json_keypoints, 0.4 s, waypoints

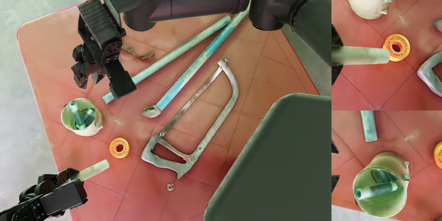R 508 -5 163, 22 26 -94, 24 92 31, 28. L 357 199 123, 9 -41 -91, -88 39 -26, 26. Camera 169 61 836, 18 -21 -96, -75 -66 0
{"right": {"points": [482.5, -36.3, 275.9, 502.8, -26.9, 155.6, 514.2, 17.4, 170.6]}, "left": {"points": [345.4, 247.4, 231.7, 336.4, 207.5, 116.6, 376.7, 189.8, 128.6]}}

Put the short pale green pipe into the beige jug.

{"right": {"points": [485.2, -60.7, 285.9, 505.5, -51.2, 165.5, 516.9, -6.8, 180.6]}, "left": {"points": [370.0, 200.3, 274.9, 382.1, 178.5, 155.9, 412.3, 157.1, 169.3]}}
